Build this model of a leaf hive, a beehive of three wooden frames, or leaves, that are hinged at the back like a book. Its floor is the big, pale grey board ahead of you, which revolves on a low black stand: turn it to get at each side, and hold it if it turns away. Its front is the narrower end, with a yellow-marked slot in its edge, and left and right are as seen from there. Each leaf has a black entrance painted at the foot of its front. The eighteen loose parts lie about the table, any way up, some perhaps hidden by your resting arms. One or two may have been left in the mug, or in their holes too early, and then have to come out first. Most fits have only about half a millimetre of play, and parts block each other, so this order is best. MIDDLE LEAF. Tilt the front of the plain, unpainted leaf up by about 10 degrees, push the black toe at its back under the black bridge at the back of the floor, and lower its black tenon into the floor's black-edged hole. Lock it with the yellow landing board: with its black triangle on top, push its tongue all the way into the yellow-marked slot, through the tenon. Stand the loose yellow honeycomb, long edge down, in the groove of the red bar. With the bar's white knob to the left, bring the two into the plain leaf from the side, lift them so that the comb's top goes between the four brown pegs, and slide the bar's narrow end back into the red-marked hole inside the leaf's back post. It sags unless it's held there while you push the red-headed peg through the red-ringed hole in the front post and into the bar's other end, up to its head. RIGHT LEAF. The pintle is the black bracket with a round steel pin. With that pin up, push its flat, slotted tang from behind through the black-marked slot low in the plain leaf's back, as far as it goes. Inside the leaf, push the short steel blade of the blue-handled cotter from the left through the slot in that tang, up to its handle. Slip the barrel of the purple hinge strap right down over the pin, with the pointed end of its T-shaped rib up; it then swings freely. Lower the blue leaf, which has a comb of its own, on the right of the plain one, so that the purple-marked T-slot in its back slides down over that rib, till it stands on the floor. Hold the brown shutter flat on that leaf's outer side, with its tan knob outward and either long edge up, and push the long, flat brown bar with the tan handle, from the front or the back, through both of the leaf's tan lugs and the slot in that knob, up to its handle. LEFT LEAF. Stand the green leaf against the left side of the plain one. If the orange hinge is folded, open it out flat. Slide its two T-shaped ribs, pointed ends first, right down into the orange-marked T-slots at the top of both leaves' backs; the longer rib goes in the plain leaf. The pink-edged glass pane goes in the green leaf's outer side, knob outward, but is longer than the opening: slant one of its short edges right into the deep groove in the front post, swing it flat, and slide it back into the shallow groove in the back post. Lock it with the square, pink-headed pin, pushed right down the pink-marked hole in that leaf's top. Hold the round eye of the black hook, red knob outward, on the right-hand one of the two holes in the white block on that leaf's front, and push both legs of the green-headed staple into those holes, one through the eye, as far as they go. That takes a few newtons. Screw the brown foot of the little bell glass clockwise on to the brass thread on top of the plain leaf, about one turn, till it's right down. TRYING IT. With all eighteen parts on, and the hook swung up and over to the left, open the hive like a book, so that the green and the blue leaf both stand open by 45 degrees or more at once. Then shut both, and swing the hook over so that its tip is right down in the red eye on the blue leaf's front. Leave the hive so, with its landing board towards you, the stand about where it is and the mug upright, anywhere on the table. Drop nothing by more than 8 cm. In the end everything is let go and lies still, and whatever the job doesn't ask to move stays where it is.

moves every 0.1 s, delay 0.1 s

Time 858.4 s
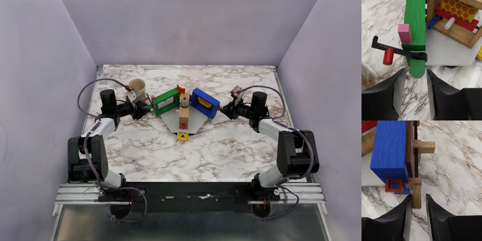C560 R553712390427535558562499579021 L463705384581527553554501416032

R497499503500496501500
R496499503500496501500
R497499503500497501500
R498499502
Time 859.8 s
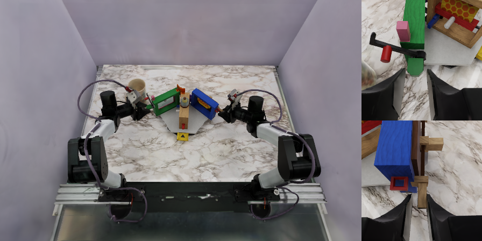C560 R548713383431536563567500574021 L463705382579527555557501418032

R486495478501530503500 L508497490501489500500
R488498480500532503500 L507498490500488499500
R489500481500533504500 L507499490500488499500
R490501483500534504500 L507500489499488499500
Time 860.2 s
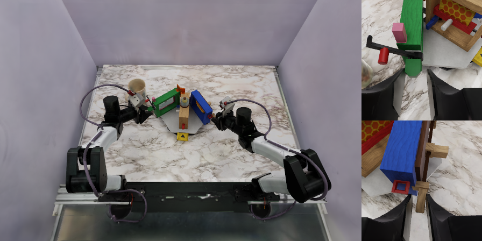C560 R539712375445537575580498560021 L466704380574527562564502423032

R491502484500535504500 L508500489499488499500
R491502485500536504500 L508500490499488498500
R491502486500536504500 L507501490500487498500
R492502491499535503500 L506501490500487498500
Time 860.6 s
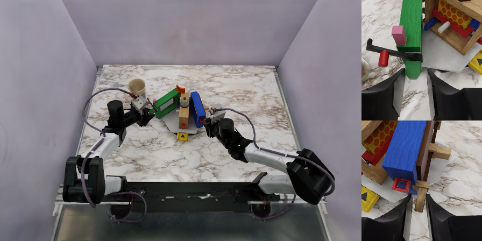C560 R530712368463536585592498540021 L469704377569527567570502428032

R492499493500534503500 L506501490500487498500
R498498496501529503500 L506501491499487498500
R502498496502525502500 L506501492500487498500
R506499497502521502500 L505501492500486498500
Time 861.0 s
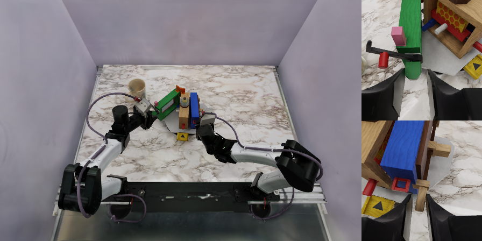C560 R524712366482537591598499519021 L472704374563527573575502434032

R504499497502518501500 L505501492500486498500
R502499496501516501500 L504501492500486498500
R499499495501515500500 L504502492500486498500
R498500495501514500500 L503503492499486498500
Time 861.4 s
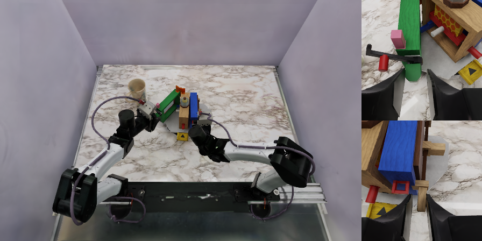C560 R522712366493537593600500507021 L475703372557527578580503440032

R498500494502514500500 L503503492499485497500
R500501494502513500500 L502503493499485497500
R501500495502512500500 L502504493499485497500
R503500495502508500500 L501504493499485498500
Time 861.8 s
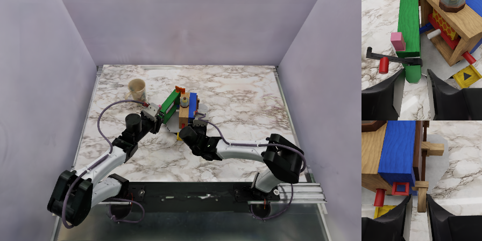C560 R520712365503537593600499497021 L479703370550526582585503447032

R504500495502504500500 L501505492499485498500
R504498489 L501505492499485498500
R504496483 L501505493499485497500
R503493476 L500505493499485497500
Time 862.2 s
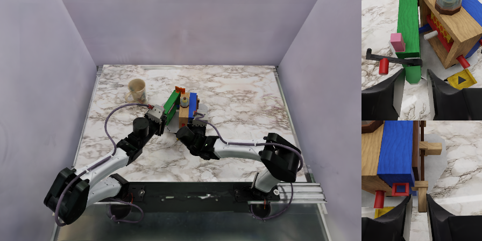C560 R520712365505537593600499495021 L483703367544526586589503454032

R503490472 L500505494499484497500
R508486474502494502500 L501505495499484498500
R512481478502487502500 L502505496499484498500
R519480482502481503500 L503501497500485497500
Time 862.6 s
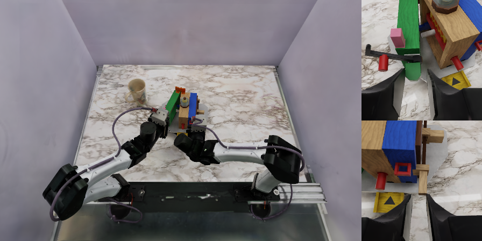C560 R520711357499539592600498501021 L485705365535528589593503462032

R521482485502476501500 L504497499501485497500
R522487489502474499500 L505493500501485496500
R523491492501473497500 L506493500502485496500
R525491494501472496500 L505493499502485496500
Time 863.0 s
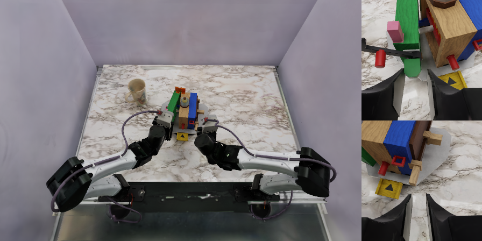C560 R527705354477539589597503524021 L489706364528529592595504470032

R525491494501470495500 L505493499502485495500
R528493494501469495500 L505492499502486495500
R530498492500468493500 L504492499502486496500
R519509489498474492500 L501493500502488496500
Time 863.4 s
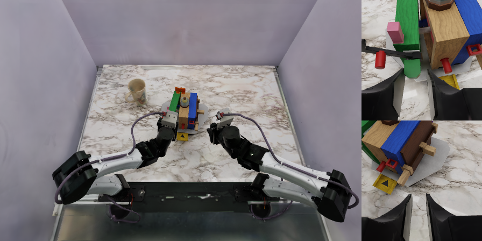C560 R538696356456535583589504545021 L492706363520529594597504478032

R514514487496475491500 L500493500502489496500
R509517486495476492500 L499494500502490496500
R513514490495478493500 L500494500502490497500
R514507493497482495500 L501494499502491497500
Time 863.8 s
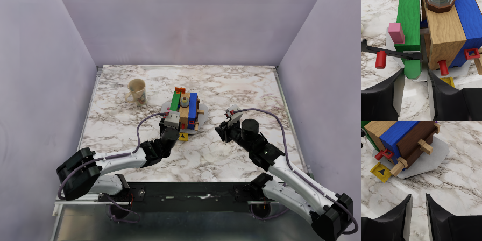C560 R545697356445540574580500560021 L493706363515529595599503483032

R503502490499484497500 L500494499502493497500
R496498491500488499500 L501494499502492497500
R493498492501491500500 L503494498502491497500
R496498495501495500500 L503494499502491497500
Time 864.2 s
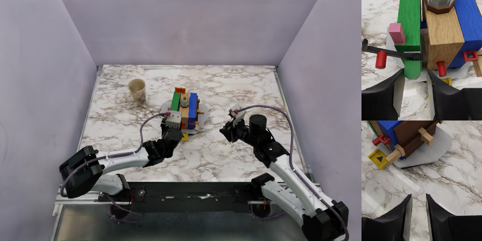C560 R546699354438543565573501569021 L494706363512529595599503487032

R498498497 L504494498503491497500
R499498499 L502495499503490497500
R500497500 L502494499503490497500
R500497500 L503494498502490497500
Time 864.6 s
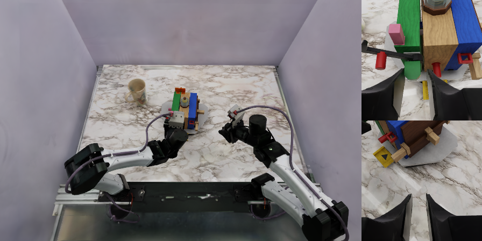C560 R546699354436543564571500571021 L497706363508529596600503491032

R500498500 L503494498502489497500
R500498501 L502494498502490497500
L500495498503492497500
L500495498503495496500
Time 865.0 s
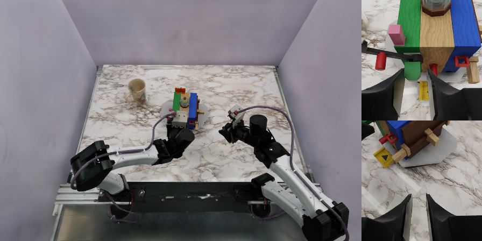C560 R546698353436542564571500571021 L498706363501529596600504497032

L500495498503496496500
L500494498503496497500
L500494498503497497500
L500495498503497498500
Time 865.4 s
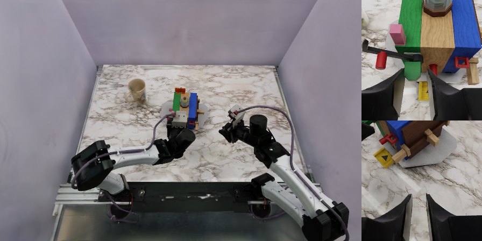C560 R546698354436542564571500571021 L498705363500528596600503499032

L500496499502498498500
L500496500
L500497501
L500498501
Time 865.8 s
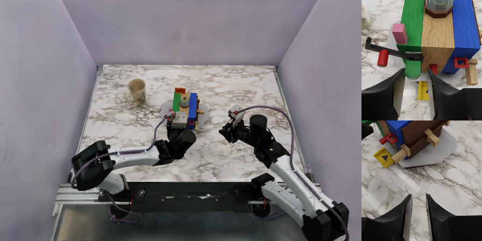C560 R546698354436542564571500571021 L498705362499527596600501501032

L500498501
L500498501
L500498501
L500498501
L500498501
hold
L500498500
L500498500
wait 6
L498498500501502499500
L496497500501504499500
L494498495501505499500
L493502490500506500500
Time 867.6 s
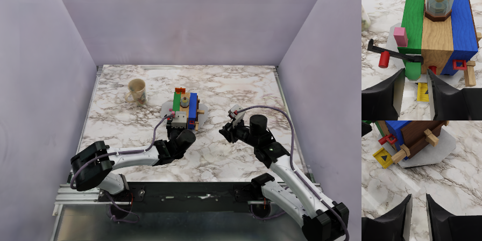C560 R546698354436542565571500570021 L498702362501524597600499500032

L492508485499505501500
L492515480497504504500
L489517483496501501500
L484517489495498497500
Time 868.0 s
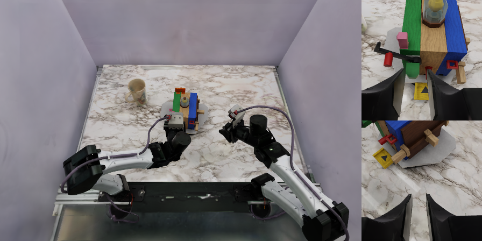C560 R546698354436542565571500570021 L499698359507521597600492495032

L477517494495495493500
L474517496495494491500
L474518496494494490500
L474519497494493490500
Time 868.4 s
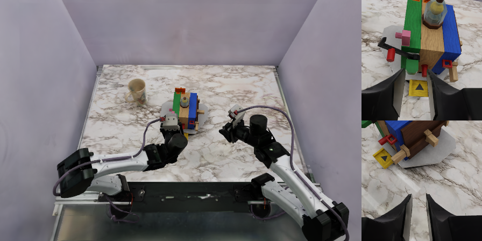C560 R546698354436542565571500570021 L496696357507520598597477498032

L475520498493493489500
L476522497493494490500
L477523498493495491500
L479523498493496492500
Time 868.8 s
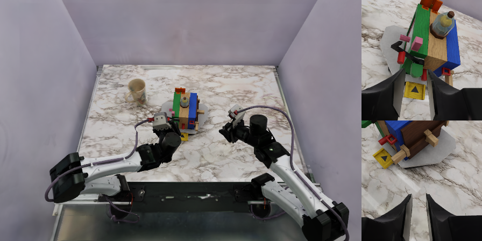C560 R546698354436542565571500570021 L492693358504520598591459505032

L483525498493498497500
L486526500493499501500
L488527502493500505500
L489528504493501507500
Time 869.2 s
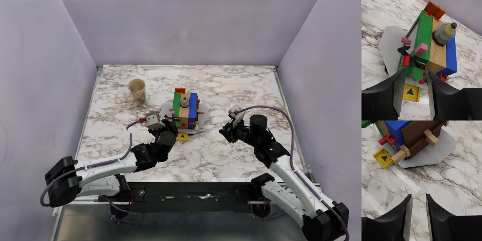C560 R546698354436542565571500570021 L489692359503520598587450507032

L490527504493501508500
L492527502494501507500
L493526500494502508500
L494526499494502508500
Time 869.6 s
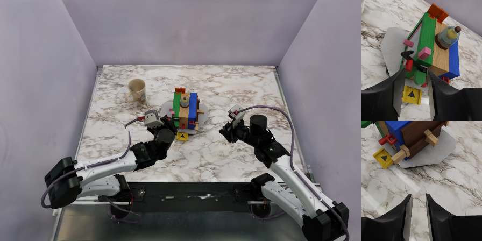C560 R546698354436542565571500570021 L488692360502520598586450508032

L494526498494502508500
L494526498494501508500
L493526498494501508500
L493524498495501508500
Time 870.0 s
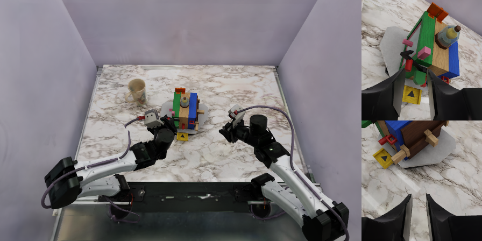C560 R546698354436542565571500570021 L488694360503521598586451508032

L494520498496501507500
L497512498497501505500
L499504499499500503500
hold
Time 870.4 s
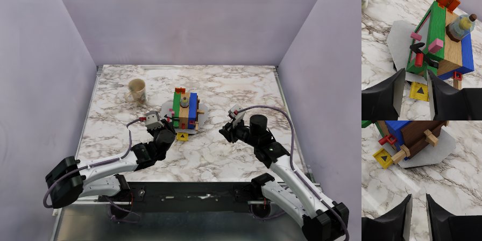C560 R546698354436542565571500570021 L487699360503526597589456509032

hold
L500497500
L500497500
L500497501
L500497501
L499497501
L500497501
L499497501
L500497501
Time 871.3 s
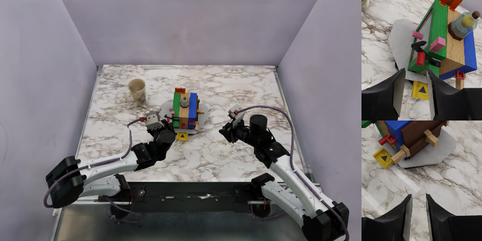C560 R546698354436542565571500570021 L486699360502526597590457510032

L500497501
L500498501
L501498501
L501498500
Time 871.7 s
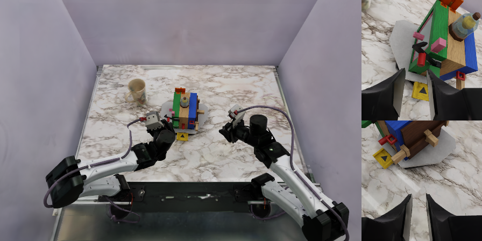C560 R546698354436542565571500570021 L486699360501526597590457510032

L501498500
L502498504
L502498507
L503497506500500500500
L503496508
L505494509
L505494508
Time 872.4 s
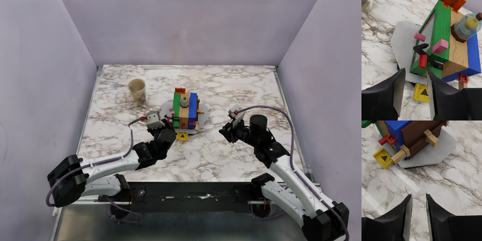C560 R546698354436542565571500570021 L486700362499526597590459512032

L506495508
L507495508500503497500
L507495508500503497500
L508495505500503497500
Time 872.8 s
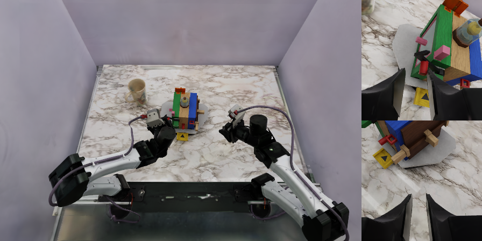C560 R546698354436542565571500570021 L485700364498526597590460513032

L508495503500503497500
L508495502500503497500
L508495501500503497500
L508496501500503497500
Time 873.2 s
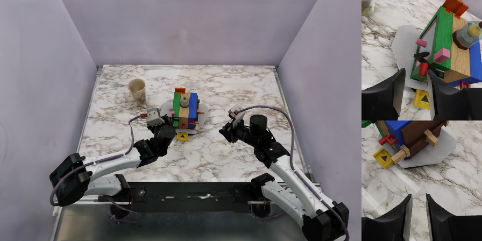C560 R546698354436542565571500570021 L486700364498526597590459513032

L506497501500503498500
L504498501
L502499501
hold
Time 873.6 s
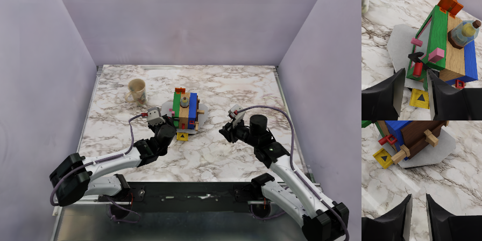C560 R546698354436542565571500570021 L487699365501526597590457511032

hold
hold
hold
hold
L503497500500501504487
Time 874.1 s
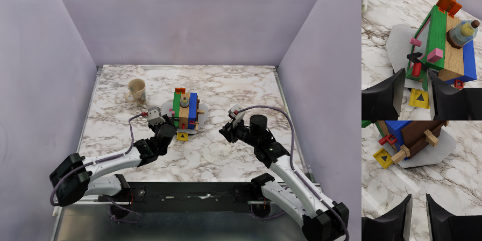C560 R546698354436542565571500570021 L487699365501526597590457510032

L506494500500502507487
L507493500500502511491
L505495498500503514500
L503499496499503516500
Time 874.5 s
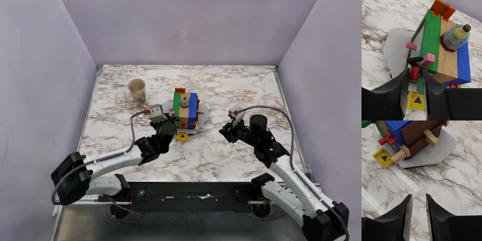C560 R546698354436542565571500570021 L489695366502525597592461508019

L503501494499503517500
L504500494499502518500
L504500495500502518500
L503500495500502518500
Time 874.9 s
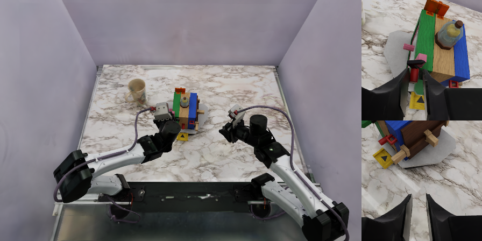C560 R546698354436542565571500570021 L492694366503525597596473504019

L502501495500502518500
L503500495500502518500
L504500495500502518500
L504501494500502517500
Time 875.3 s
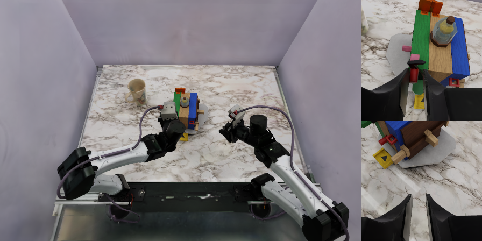C560 R546698354436542565571500570021 L495693366503525597599486500019

L503501494500502517500
L503502494500501518500
L504501495500501518500
L504502495500501518500
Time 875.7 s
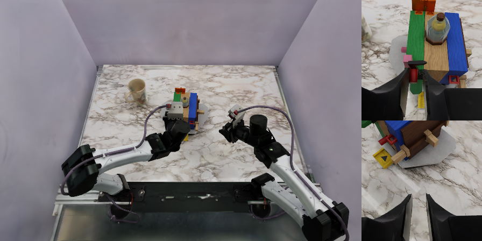C560 R546698354436542565571500570021 L497692366503525597600499497019

L503502494500502518500
L501502494500502517500
L501502494501502517500
L501502495501502517500
